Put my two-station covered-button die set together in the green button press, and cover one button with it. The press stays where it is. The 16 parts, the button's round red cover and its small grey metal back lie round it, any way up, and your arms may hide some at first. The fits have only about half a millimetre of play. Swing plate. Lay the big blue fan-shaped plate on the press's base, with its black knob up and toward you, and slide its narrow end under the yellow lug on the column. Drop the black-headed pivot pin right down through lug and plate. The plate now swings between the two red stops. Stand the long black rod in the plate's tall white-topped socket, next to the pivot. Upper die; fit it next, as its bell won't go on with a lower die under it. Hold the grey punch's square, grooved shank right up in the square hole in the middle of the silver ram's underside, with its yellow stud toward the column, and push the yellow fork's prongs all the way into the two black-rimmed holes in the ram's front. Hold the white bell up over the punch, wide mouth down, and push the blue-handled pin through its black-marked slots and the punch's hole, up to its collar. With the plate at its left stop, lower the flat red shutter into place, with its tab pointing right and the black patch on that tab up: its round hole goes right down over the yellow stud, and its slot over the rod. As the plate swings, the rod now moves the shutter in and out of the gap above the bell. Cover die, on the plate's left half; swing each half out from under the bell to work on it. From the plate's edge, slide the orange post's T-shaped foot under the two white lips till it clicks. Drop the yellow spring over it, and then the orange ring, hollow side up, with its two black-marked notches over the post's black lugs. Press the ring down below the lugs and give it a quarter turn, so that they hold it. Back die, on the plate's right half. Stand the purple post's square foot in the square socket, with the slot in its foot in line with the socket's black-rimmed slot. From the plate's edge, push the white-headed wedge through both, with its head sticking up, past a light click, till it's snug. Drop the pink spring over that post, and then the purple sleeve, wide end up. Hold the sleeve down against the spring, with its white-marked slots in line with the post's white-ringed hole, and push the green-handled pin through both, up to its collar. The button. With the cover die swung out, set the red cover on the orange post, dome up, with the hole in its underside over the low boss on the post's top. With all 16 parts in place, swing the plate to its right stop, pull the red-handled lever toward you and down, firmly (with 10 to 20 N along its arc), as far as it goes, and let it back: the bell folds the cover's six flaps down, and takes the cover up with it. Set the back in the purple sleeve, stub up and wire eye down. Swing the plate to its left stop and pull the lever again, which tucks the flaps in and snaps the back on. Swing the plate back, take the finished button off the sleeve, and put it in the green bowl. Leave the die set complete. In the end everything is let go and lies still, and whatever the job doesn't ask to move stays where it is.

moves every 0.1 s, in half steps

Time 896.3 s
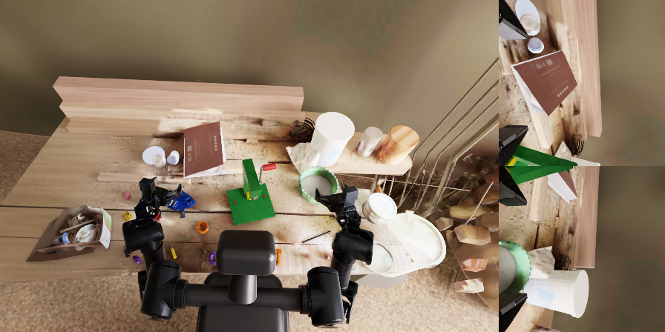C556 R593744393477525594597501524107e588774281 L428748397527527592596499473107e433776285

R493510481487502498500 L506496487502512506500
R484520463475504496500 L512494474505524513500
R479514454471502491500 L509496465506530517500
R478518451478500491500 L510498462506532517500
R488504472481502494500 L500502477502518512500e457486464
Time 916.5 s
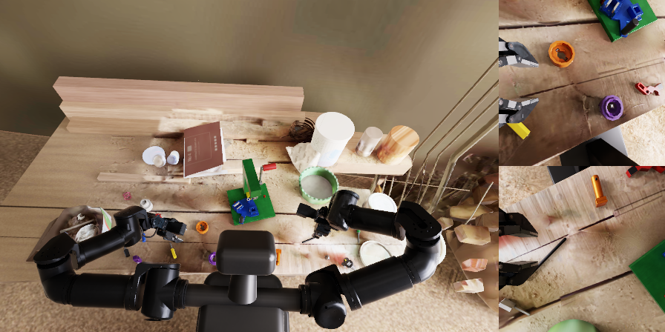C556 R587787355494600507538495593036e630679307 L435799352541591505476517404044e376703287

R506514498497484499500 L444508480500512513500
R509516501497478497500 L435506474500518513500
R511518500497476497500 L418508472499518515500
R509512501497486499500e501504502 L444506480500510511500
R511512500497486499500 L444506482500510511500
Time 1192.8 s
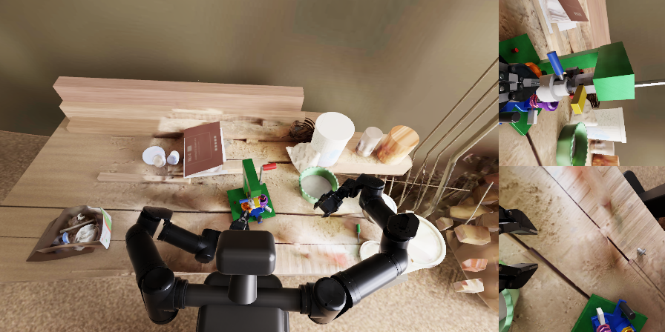C556 R597796383467594491432483572042e628712316 L511786376531522592593512466000e417738335

R562504490509482490500 L558506509504500501500e543536501
R568506488510478488500 L564506511e548542497
R560506491509484488500 L558506507504500499500
R559502492509484490500 L552504513504496501500
R566504489511478490500 L551506522505492502500
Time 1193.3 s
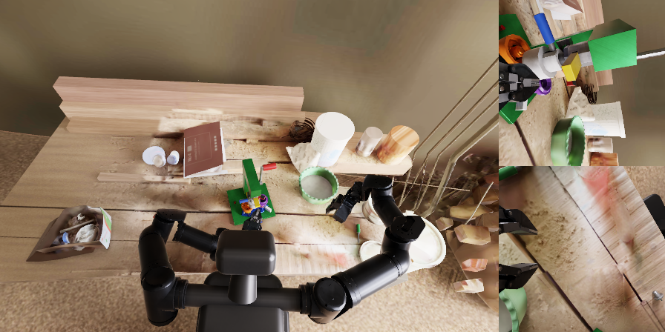C556 R613798379478597493418485556042e629711315 L524787380529519594594514469000e429745336

R559502492509482490500 L546502522504494501500e546532492
R557502492511482490500 L532502524503492503500e535532485
R565504491513478489500 L522504530504486505500
R558500490509484490500 L521500529503488503500
R557500492509484490500 L517500528503488503500
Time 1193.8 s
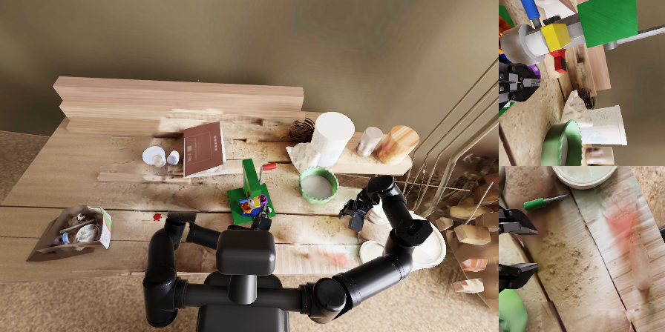C556 R629800376489599499408490539042e630709313 L531788387520516597596518477000e439751335

R564502489511478490500 L512500532504486505500e530526483
R552502490509480490500 L511498526503490503500e523530477
R550504490509482490500 L504502511500494500500
R552506492510480492500e513484478
R552506490510482492500e513484476
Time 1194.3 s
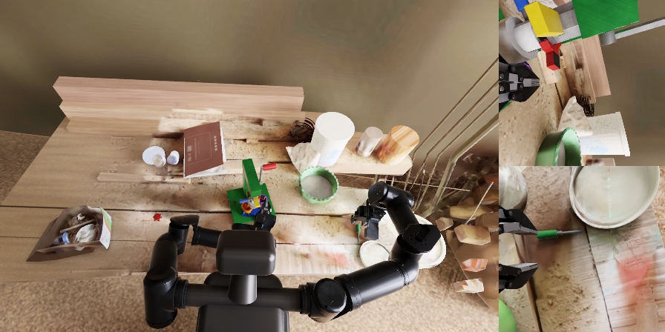C556 R644802373498600506402497521042e633707309 L533788391514514598596521483000e443754332

R531502493506490494500 Le496522478
R514512497503496497500 Le497526474
R509522501 L497506497
R508528497499496498500 L497504499
R508526497
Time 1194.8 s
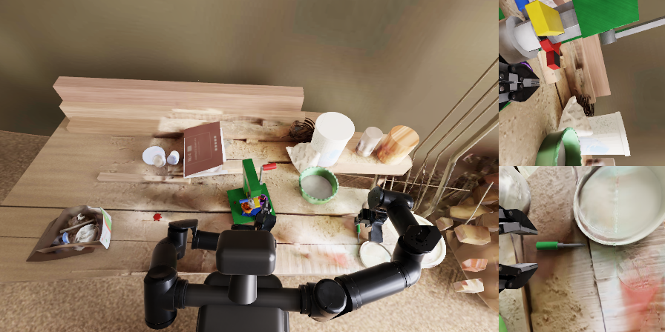C556 R648805373501600509401499516042e633707307 L533788391514514598596521484000e442758329

R506520498 Le498516482
R506518498500498500500 Le498520477
R503516497 L497504499
R503516497
R504516499499498498500
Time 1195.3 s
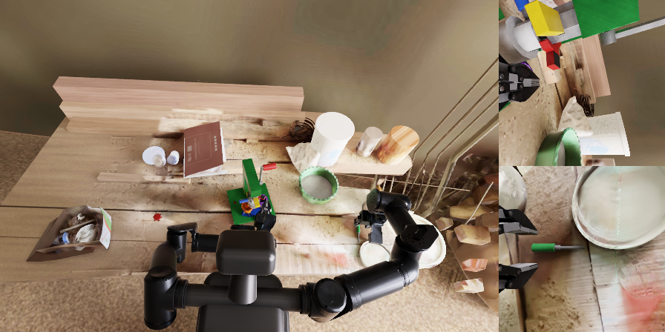C556 R649809373501600509401499515042e633708308 L533788391514514598596521484000e442760326

R504514499 Le500514483
R501508497 Le500514483
R501504497 L499502496
L499500498
hold
